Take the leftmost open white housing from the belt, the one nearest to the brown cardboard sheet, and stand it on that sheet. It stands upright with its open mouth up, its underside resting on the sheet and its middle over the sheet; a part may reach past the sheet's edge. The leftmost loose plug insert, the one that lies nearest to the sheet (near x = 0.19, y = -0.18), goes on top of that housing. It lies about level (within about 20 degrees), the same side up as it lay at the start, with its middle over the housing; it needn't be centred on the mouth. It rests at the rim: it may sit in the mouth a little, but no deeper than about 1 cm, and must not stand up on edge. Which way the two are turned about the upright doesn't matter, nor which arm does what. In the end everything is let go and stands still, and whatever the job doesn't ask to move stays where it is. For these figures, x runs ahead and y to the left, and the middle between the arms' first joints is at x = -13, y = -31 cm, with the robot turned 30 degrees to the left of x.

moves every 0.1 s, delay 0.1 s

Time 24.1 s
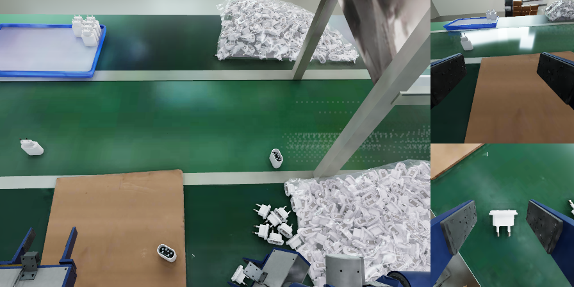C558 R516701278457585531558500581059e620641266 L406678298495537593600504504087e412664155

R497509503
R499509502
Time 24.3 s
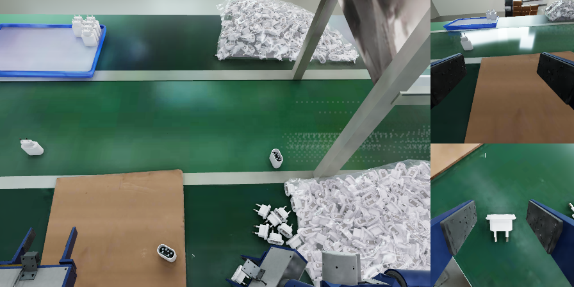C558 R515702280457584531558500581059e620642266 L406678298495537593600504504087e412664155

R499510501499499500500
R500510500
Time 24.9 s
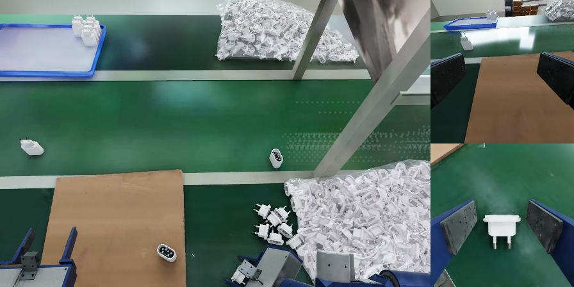C558 R514707280456585530557501582059e620643264 L406678298495537593600504504087e412664155

R500501500500500500495
R500500499500500499495
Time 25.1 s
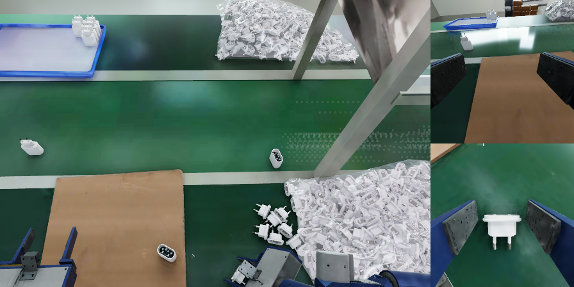C558 R514708280456585530558501582057e620644264 L406678298495537593600504504087e412664155

R501500500500500499495
R501500500500500500495
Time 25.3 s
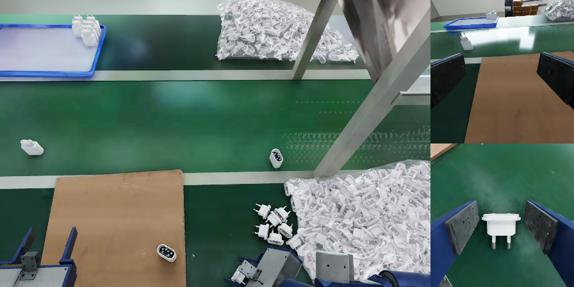C558 R515708280457585530558501582054e620644264 L406678298495537593600504504087e412664155

R500500500500500500495
R499500500500500500495
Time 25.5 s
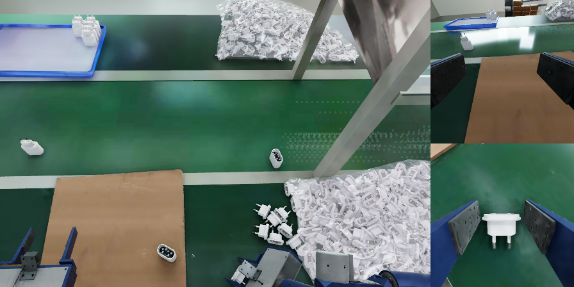C558 R514708280456585530558501582050e619644264 L406678298495537593600504504087e412664155

R500500500500500500495
R500500500500500500495
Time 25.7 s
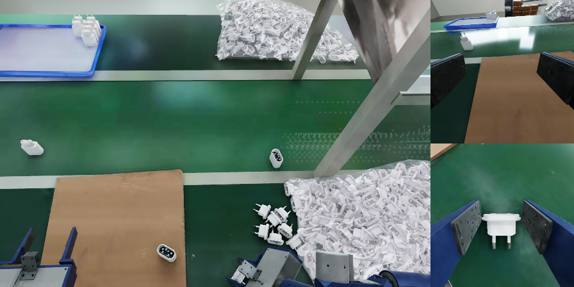C558 R514708280456585530558501582047e619644264 L406678298495537593600504504087e412664155

R500500500500500500495
R500500500500500500495
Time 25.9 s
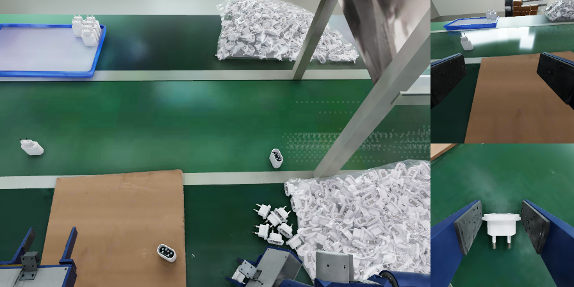C558 R514708280456585530558501582045e619644264 L406678298495537593600504504087e412664155

R500500500500500500495
R500500500500500500495
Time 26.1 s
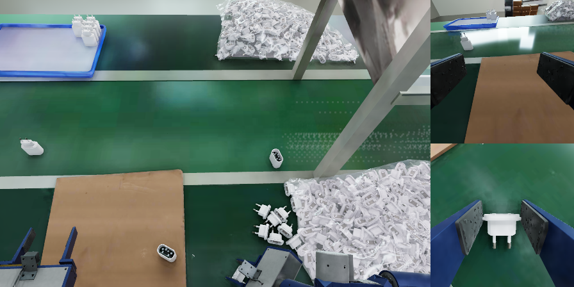C558 R514708280456585530558501582044e619644264 L406678298495537593600504504087e412664155

R500500500500500500495
R500494500500500500507
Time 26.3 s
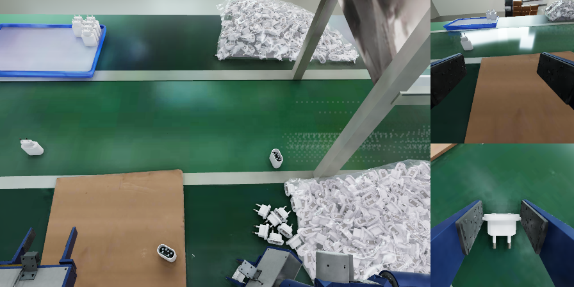C558 R514708280456585530558501582043e619644264 L406678298495537593600504504087e412664155

R500489500
R499488500
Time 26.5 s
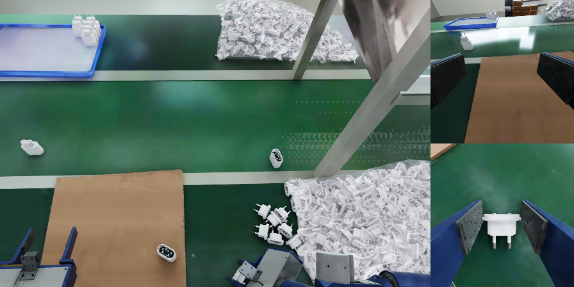C558 R515707280457585530557501582043e619643265 L406678298495537593600504504087e412664155

R498487501
R496487501
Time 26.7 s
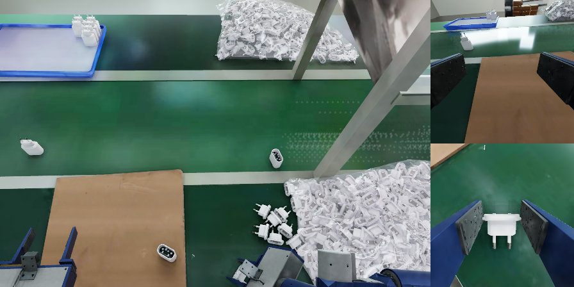C558 R515705280457585530557500582043e619642265 L406678298495537593600504504087e412664155

R495487501
R497492501
